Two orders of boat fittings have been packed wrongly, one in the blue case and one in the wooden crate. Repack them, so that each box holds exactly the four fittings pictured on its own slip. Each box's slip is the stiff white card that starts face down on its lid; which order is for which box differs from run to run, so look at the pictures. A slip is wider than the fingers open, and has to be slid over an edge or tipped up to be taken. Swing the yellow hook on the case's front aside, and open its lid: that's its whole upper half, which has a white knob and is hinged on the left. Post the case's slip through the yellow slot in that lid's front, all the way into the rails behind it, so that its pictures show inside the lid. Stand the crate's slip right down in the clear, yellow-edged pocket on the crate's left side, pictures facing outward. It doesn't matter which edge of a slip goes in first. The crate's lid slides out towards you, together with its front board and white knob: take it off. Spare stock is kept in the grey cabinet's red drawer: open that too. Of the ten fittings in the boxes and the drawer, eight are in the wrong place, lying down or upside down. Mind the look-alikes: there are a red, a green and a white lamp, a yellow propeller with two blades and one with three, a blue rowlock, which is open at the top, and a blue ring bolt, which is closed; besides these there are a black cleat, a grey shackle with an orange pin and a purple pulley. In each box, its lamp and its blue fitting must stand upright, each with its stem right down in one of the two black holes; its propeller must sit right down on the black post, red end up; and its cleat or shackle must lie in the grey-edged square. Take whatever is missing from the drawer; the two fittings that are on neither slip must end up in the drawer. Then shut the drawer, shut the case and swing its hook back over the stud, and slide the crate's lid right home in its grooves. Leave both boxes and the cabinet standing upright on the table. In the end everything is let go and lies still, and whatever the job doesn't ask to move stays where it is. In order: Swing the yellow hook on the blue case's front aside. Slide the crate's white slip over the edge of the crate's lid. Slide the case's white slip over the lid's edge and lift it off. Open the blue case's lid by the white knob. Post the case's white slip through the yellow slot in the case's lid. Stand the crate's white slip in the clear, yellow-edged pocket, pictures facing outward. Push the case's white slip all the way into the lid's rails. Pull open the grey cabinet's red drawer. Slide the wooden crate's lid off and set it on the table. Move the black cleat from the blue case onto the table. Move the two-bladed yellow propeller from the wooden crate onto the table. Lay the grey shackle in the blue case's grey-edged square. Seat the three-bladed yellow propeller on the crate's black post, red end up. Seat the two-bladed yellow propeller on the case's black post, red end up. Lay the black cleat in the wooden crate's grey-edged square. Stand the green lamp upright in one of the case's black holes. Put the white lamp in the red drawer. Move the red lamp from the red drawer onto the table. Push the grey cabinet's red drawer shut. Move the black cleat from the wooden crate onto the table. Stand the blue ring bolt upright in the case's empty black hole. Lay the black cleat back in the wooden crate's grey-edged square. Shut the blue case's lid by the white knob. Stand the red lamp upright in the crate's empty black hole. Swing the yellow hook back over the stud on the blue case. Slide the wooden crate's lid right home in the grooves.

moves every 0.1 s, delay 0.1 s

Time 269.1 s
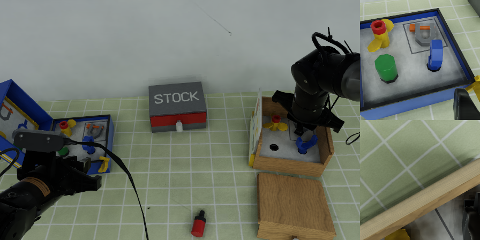C548 R564639362525594523573497432010 L450623334516559579598498482022

hold
hold
R500499500500500500514 L486498498501502503500
R500500500500500500510 L472496497501503507500
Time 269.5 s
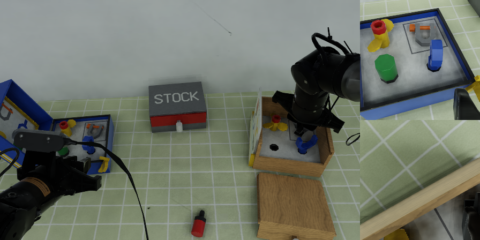C548 R564639362525594522573497432012 L450623334516559579598498482022

L456492495502503509500
L447489494502502509500
R497488497 L438485491502498505505
R495477493 L433482489502495502505
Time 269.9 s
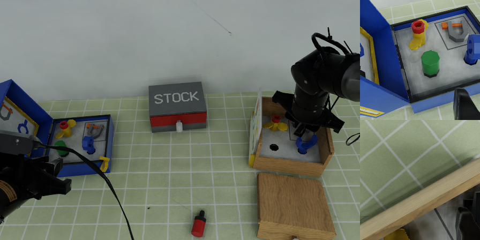C548 R564639362525594522573497432020 L437621332513558580598506480022

R492466484497491495500 L432481489503493498506
R489457476495482490500 L432481489504493495500
R482460471492470486500 L445488492505498492500
R480467468490464483500 L458497496505503490500
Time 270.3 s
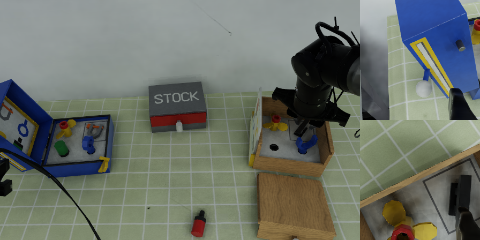C548 R562631357528593522580491440020 L412615328506554584599505489029

R478478466488461483500 L477501498503504493500
R476485465487460483500 L489501499502502496500
R472490466487460485500 L496501500
R470492467488459486500 L497502500
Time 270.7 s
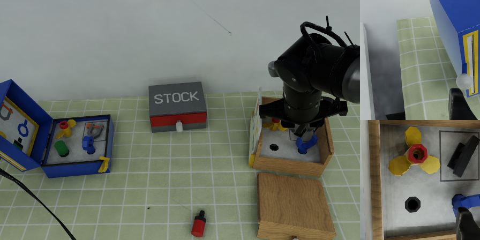C548 R555624346534591525594470481020 L404614327513550586599498486029

R468496467488459486500 L496502500
R468498467488459487500 L496502500
R467501466488459487500 L497501500
R467502466489459487500 L498500500
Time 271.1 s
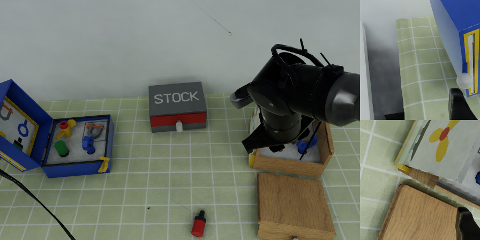C548 R546624335534589528586458529020 L404614327513550586599497487029

R467504465489459488504
R467506465489459488500
R468507465490459489500
R468508465490458489500
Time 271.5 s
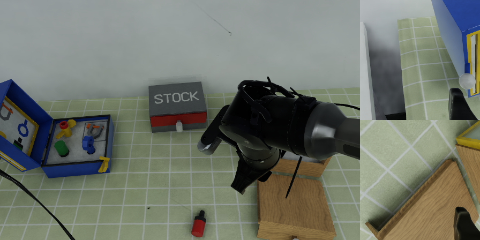C548 R536627323532589532557454569023 L404614327513550586599497487029

R468510465491458489500
R468510466491458490500
R469512466491458490500
R470514466491457489500
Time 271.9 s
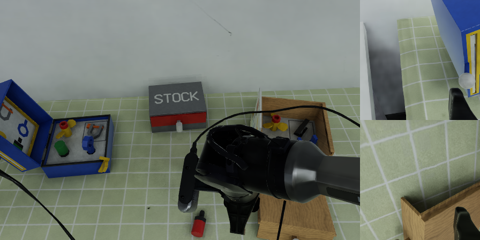C548 R528630312527589536513459590023 L404614327513550586599498487029

R472516466492457488500
R473518466492457488500
R475518469493457488505
R476518471494457487505
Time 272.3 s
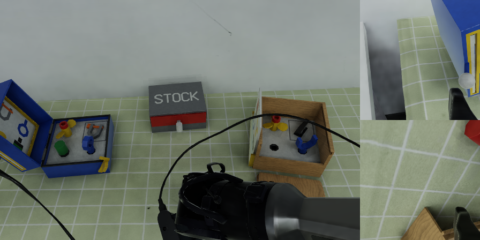C548 R520635303520590539465469588024 L404614327513550586599498487029

R477517477496457487500
R479516481497458486500
R480512494499458485500
R481509505501458484500
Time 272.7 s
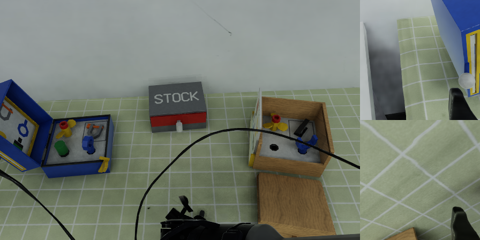C548 R512639298513590543424481563028 L404614327513550586599498487029

R485502518504466487500
R487496527506474490500
R491494520505486495500
R495496512503493498500
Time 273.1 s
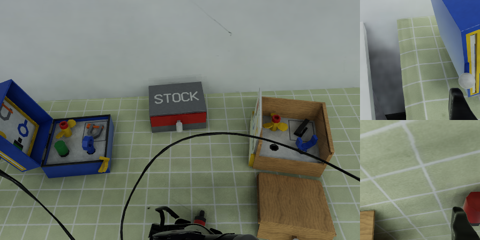C548 R508640304509587549405492531028 L404614327513550586599498487029

R497498504
R497499501
R498499500
R498499500
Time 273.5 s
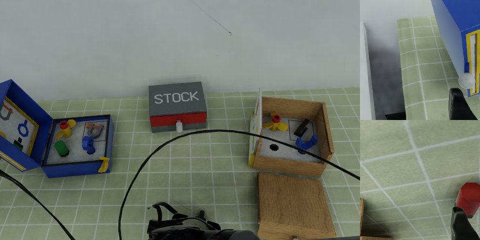C548 R507640306507586551404492527028 L404614327513550586599498487029

hold
hold
hold
hold
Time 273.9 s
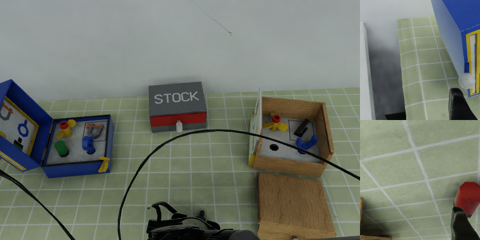C548 R507640306507586551404492526028 L404614327513550586599498487029

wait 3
R501508504499501499507 L501504508
R502516509499502499507 L502508516
R504521512499503499500 L502511522
R503522513499503500500 L502511524
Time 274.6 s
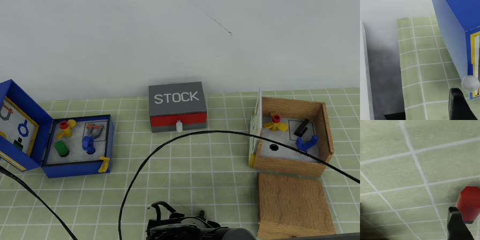C548 R507643307509586550404494527034 L404616330513550585599497486029

R501514510 L501507517
R499506506 L501503509
R499501503 L501500504
L501500502
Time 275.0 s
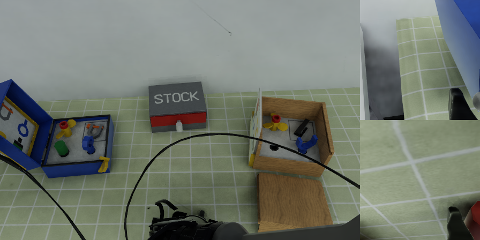C548 R508647309510586549404495528034 L404619334513550585599497487029

L501500502
L501500502
R500500501501501501495 L501500502500501500495
R500500501501501500495 L500500501500501500495
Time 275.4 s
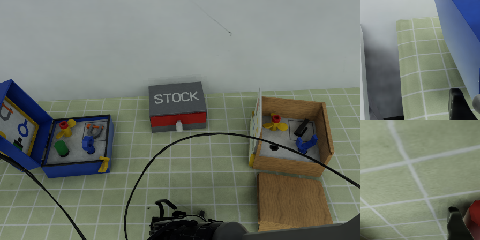C548 R508647310510586550404494529033 L404619335513550586599497487029

R501500500500500500492 L500500500500500500492
R501500499500500500492 L501500500500500500492
R501500499500500500492 L501500499500501500492
R501500499500500500492 L501500499500500500492
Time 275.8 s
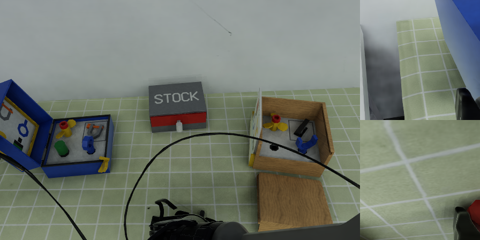C548 R507647310510586550405493529023 L404618335513550586599498487018

R501500499500500500492 L500500499500500500493
R501500499500500500495 L500500499500500500494
R501500499500500500495 L500500499500500500495
R500500499500500500506 L500500499500500500495
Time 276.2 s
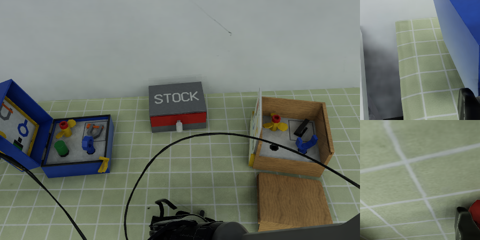C548 R507647310510586550405493530022 L404618335513550586599498486015

L501501500500500500506
L501501500
hold
hold
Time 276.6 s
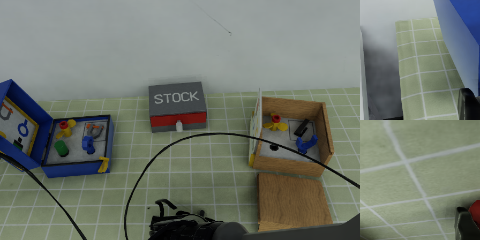C548 R507647310509586550405493530022 L404618335513550586599498486015

R501490500
R501479500
R501471500
R501467499
R499475500
